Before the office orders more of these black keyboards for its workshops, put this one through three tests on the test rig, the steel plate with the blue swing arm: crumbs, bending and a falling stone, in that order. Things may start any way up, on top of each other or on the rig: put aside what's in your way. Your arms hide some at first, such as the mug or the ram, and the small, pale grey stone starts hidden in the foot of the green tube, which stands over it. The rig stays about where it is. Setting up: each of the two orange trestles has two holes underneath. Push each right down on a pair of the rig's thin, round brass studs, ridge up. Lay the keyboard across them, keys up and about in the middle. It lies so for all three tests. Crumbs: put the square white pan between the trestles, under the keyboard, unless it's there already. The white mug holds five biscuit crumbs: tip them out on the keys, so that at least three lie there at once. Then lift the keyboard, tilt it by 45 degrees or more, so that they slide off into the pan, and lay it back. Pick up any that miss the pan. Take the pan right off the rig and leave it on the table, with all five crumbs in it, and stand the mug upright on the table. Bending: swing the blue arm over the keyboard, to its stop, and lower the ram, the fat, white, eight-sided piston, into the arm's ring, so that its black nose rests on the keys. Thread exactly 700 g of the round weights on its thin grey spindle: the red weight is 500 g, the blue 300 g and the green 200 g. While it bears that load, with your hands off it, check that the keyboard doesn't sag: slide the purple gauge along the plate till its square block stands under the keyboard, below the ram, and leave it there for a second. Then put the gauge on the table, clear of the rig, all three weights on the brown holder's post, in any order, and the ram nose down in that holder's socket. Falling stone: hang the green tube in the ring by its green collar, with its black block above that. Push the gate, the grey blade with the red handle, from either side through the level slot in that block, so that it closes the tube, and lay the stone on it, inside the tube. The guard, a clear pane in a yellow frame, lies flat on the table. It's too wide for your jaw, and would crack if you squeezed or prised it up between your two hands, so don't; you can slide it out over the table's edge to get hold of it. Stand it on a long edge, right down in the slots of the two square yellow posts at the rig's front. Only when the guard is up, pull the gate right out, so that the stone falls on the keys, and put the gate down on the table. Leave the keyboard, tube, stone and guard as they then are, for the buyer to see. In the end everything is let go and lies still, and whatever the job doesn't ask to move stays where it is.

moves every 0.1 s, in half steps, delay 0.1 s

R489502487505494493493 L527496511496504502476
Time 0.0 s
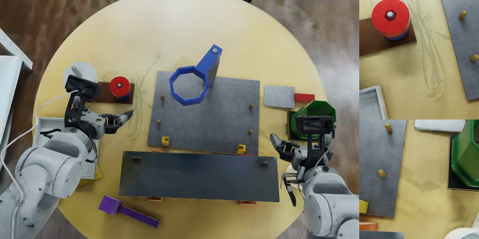C572 R577681301500558581600500500120e574675176 L457674318525557578595500470120e400660208

R477504474511488489494 L556492521492506503476
R470512465511486487500 L573484529492508503484
R482510476505492491500 L548488519496506502500
R480510476507490491493 L548488521496506502475
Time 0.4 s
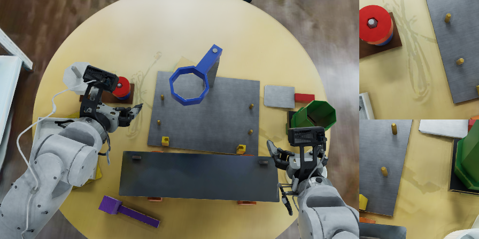C572 R573681297498552585600493506115e575674169 L467673321526562574594501466097e404661217

R475504472513488487493 L558492523490506503476
R468512463511486485500 L573484529490508503484
R477510474505490491500 L546486522496506502500
R480510476505490491494 L548488521496506502475
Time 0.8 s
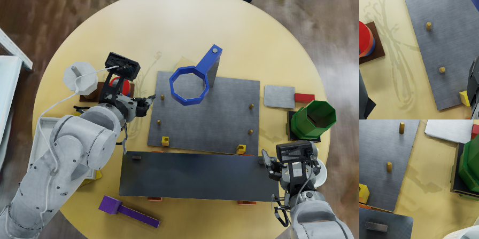C572 R568682291495546589598484514108e576670158 L478671326528566569592501462073e412661230

R475504472511488487494 L558492523492506503476e530480565
R469510465511486485500 L573484527490510503485e537472577
R477510474505490491500 L546488520494506505500
R477510474505490491494 L548488519496506502475
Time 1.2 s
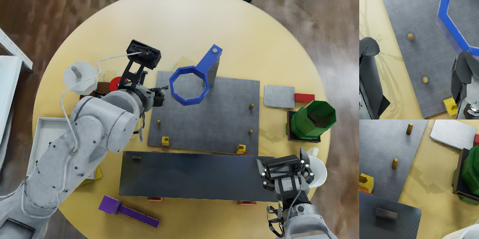C572 R565682287493540592595475519103e578666151 L488670330529571564591501458050e417658240

R475506472511488489494 L558492523492506503475
R470512465511486487500 L573486527490508505484e546460566
R482510476505490491500 L548488518494506503500e521464550
R480510476505490491493 L544488520496506504475
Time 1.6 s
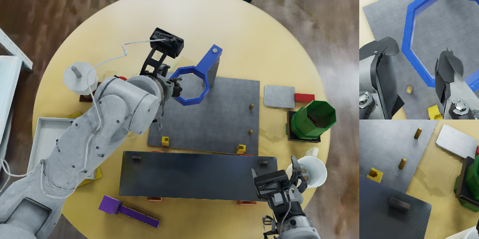C572 R560683282488533593591466524097e580662145 L499668334531575559589500454025e426653250

R475506472511488487493 L557492525492508505475
R468512463511486487500 L573486527490510505487
R479512474505490491500 L546490518494504503500e530460537
R475514468509488487494 L519494506e498472522
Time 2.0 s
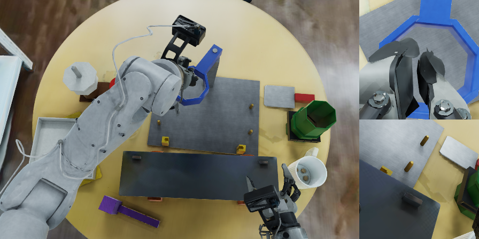C572 R556683277483528595586457528091e583657140 L510666338532578554586500450000e433647257

R464510457518482480494 L498500504
R453520446516478480490
R455520446516478480493
R455518446518478478490 Le485484511
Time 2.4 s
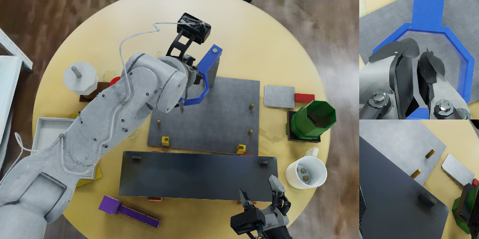C572 R548684268473516595574440531080e587651136 L511666338531579553586500450000e433644260

R454518444516478478493 Le481480512
R455518446516478478490 L494498505
R455516446518478478493
R455518448518478478491
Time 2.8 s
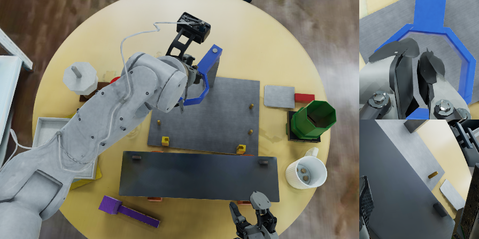C572 R539686258461508592558425531068e590647134 L511666339531578554587500450000e431641261

R455518450518478478494 Le483480512
R456522458518478478492 Le481476512
R456526464518478478494 L494498505
R460534480518480478494
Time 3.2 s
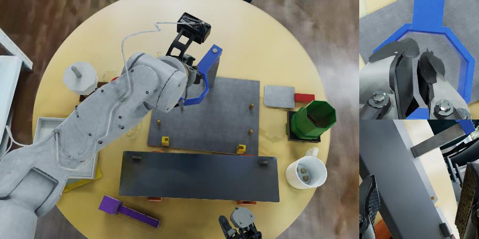C572 R530690250448503585540412527059e592647135 L511666339531579554586500450000e429640262

R461540490518480478500
R462544506518480480500
R469542513517482484500 Le485478511
R477536516515486487500 Le483476512
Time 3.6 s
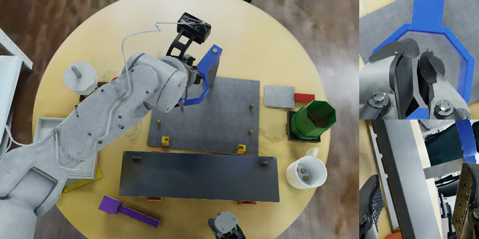C572 R523697249438501578525405521056e591652140 L511666338531579553586500450000e429639263

R481530514511490489500 L496498502
R483524512507492491500
R487520509505494493500
R491516507506496495500
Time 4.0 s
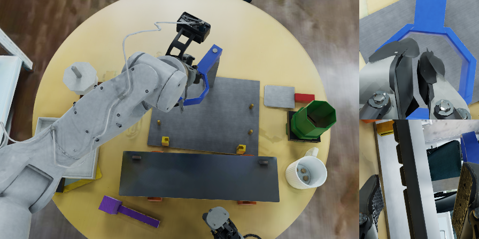C572 R519703251432501574516403516056e590657145 L511666339531579554586500450000e427637264

R491514507504496496500 Le489482509
R490512505504496496500e508508519 Le487480509
R492512505504496496500e512508521 L496498502
R492514503504494496500
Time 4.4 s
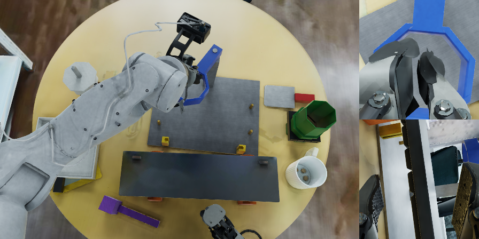C572 R517705253430500572513402513056e590660148 L511666339531579554586500450000e426635265

R494510503504496498500
R496506502
hold
hold
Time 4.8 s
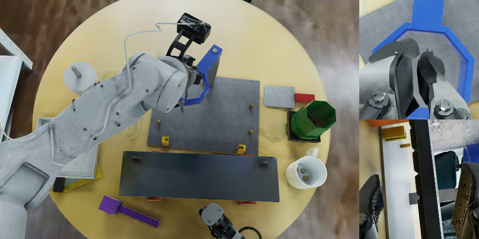C572 R517707253429500571511401511056e590661150 L511666338531579553586500450000e426635265

hold
hold
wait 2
L500530500
L500560500
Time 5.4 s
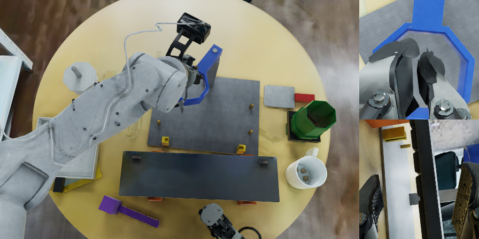C572 R517707253429500571511401511056e590661150 L511667339532578554586500450000e426635264

L498564496
L494562501
L489566511
L488552505
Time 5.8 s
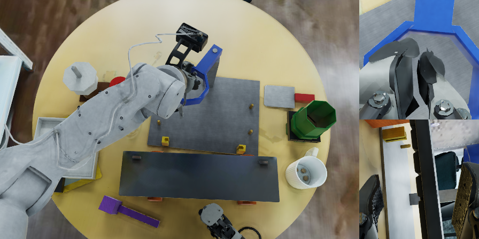C572 R517707253429500571511401511056e590661150 L510677340531578554586500450000e426638262

L474524521496494502500
L460504542500490500500
L460502542500490500500
L457502550500488502500
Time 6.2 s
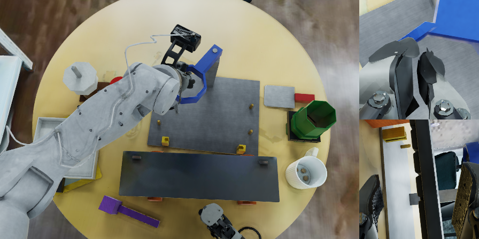C572 R517707253429500571511401511056e590661150 L506682345530579554588499453000e426639262

L454502565500486502500
L463502552500488502500
L473502553500488500500
L480502564500488500500
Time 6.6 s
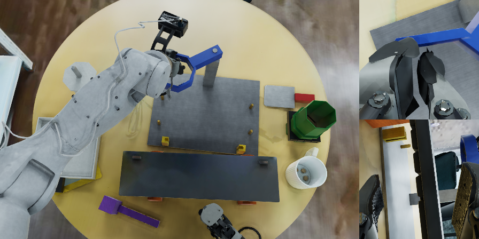C572 R517707253429500571511401511056e590661150 L500682355525579556591500459000e428637264

L483502552500490500500
L489502553500490500500
L491502569500488502500
L491504571500488502500
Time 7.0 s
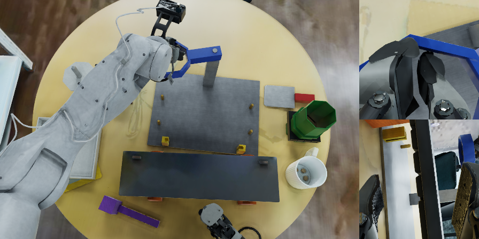C572 R517707253429500571511401511056e590661150 L499682366523579558593499465000e437633267

L492504561500488502500
L491494529498492502500
L488484499
L491460493
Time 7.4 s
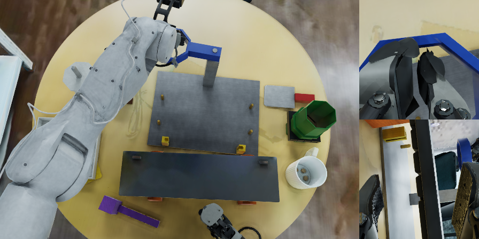C572 R517707253429500571511401511056e590661150 L498681373519579558595500469000e445627269

L499442494
L502430500
L502426502
L500454502
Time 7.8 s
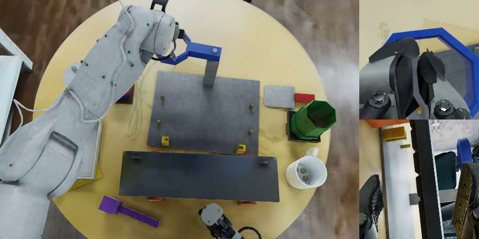C572 R517707253429500571511401511056e590661150 L498668372518579558595500470000e442624271

L500482502
hold
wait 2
R494498519504504496500
R490498539507508491500
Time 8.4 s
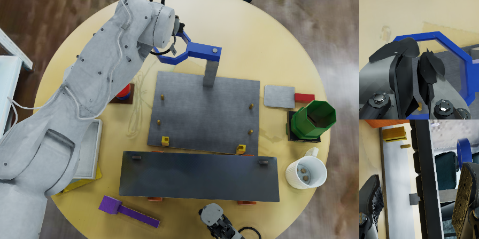C572 R516707254430501571510401510056e589662151 L498666373519579559595500469000e441623271

R489496549509510491500
R490496545507508493500e497516528
R493498529504506496500e510508525
R494498521503504494500
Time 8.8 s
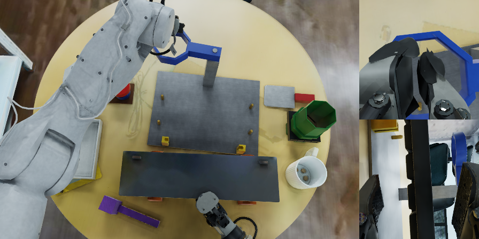C572 R514706263434500575505400505056e586665154 L498666373519579558595500469000e441623271

R494500519503504494500
R494498523504504498500
R497500514e516504523
R499500512502502498500e525500526
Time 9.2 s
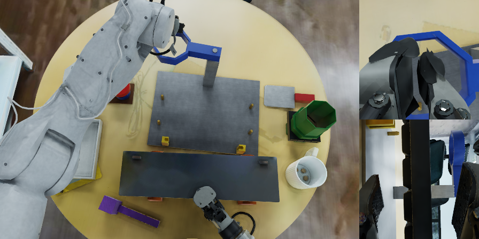C572 R513706266436500577503400503056e587666157 L498666373519579558595500469000e441623271

R497500510502502496500
R495500513502502496500
R495500515502502498500
R497498514502502498500e516502525
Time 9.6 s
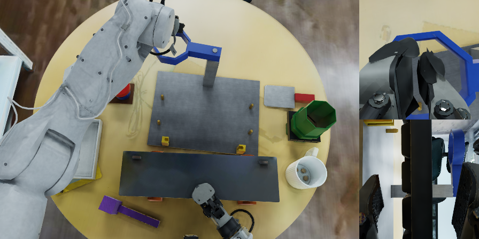C572 R513706269437500578501400501056e589667160 L498666373519579558595500469000e441623271

R499500508502502498460e518498522
R500500502502500498460
R500500500500500500460
R502500500500500500476
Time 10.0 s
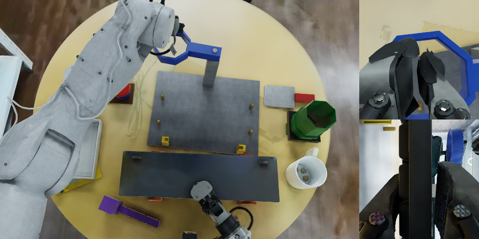C572 R512706270438500578500400500023e590667163 L498666373519579558595500469000e441623271

R502502500500500500477
R502502500500500500477
R502500500500500500477
hold
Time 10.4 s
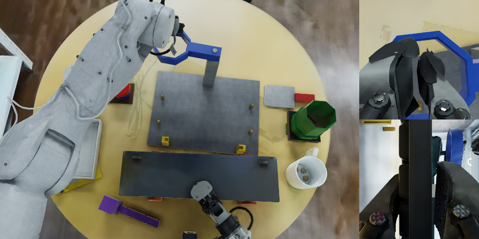C572 R512706270438500578500400500023e591667163 L498666373519579558595500469000e441623271

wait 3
R500484500
R500468500
R500456500
R498448504e533484511
R498464504e527488513
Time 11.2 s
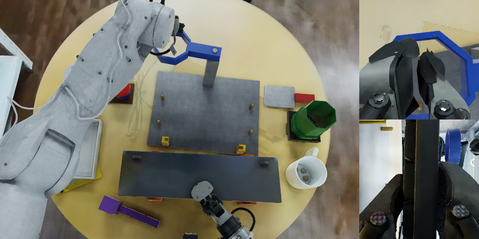C572 R513701269438502579499400502022e593665162 L498666373519579558595500469000e441623271

R494478503
R494488501
R496488502
R496488502
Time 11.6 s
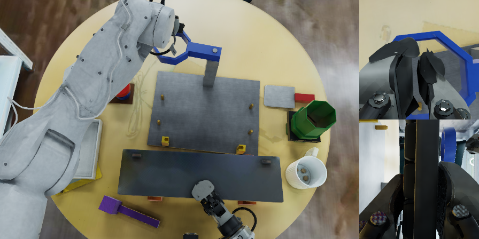C572 R513700269438502578499400502022e596664163 L498666373519579558595500469000e441623271

R496488502
R498490502
R498494500
hold
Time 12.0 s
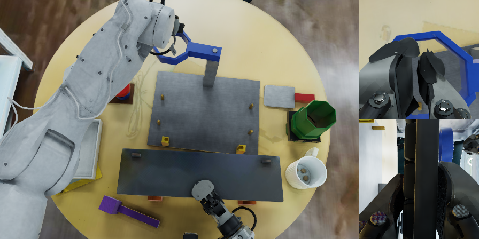C572 R513698270438501578500400501022e596664163 L498666373519579558595500469000e441623271

hold
hold
R522492500500502500490 L497506472504498500516
R542486500500504500490 L492514442506496499516
R558486500500506500490 L493524426508498499513
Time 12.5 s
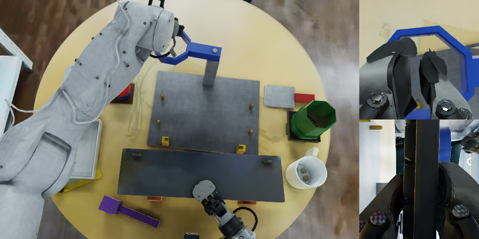C572 R516697269438500579500400500022e598662163 L496667368518578561596500472014e436627270

R536492501e533478505 L499516452
R538492500498504498490e537474509 L497514452504500500516
R544488498 L492514440506496499516
R556484499500504500490 L493522426508496499510
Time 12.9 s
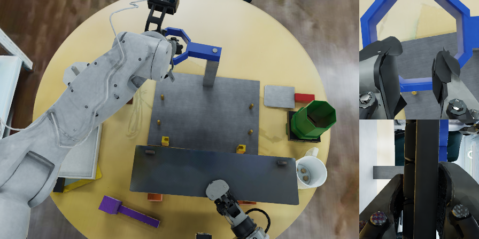C572 R524694269441501580500400501022e604657163 L495670357517575564597500474030e427634265

R538492500 L499516452
R540494500500504498490 L497514452504498500516
R554492499500506498490 L492512442506496499516
R566490500500506498490 L495522426506498499510e472544458
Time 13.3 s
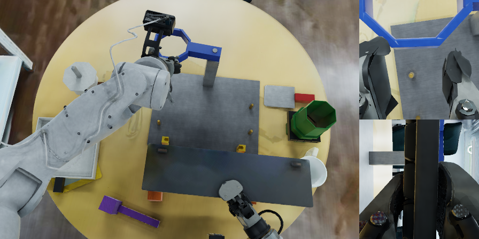C572 R533692269443500582500400501022e610652163 L494672346515572568597501477045e420640260

R542494500 L497516452e489540467
R544496500500504498490 L499518450502498498514
R556494499 L494514442506494499514
R572496501500506498490 L495522424506496499509
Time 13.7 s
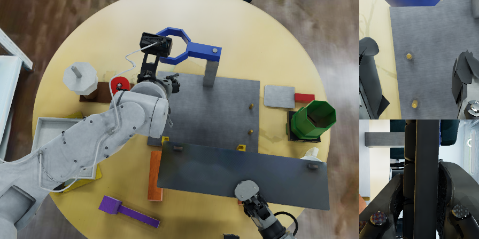C572 R543690269445500584501400501022e614646162 L492675335513569571598501481058e416646253

R546500502 L497516450e494536462
R546502500500504498490 L497518452502498500510e500542458
R560498498500506500490 L496522440500494498510
R576500501498508498490 L497526426500496498506
